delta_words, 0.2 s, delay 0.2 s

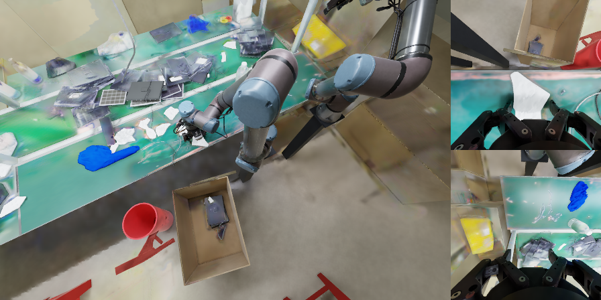R 548 535 1004, -24 89 39, -88 -3 -47, 88. L -177 944 463, 0 100 -1, -89 -1 -46, 88. Camera 1728, 0 93 38, 100 0 0

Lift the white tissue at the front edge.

L up 8 close 33
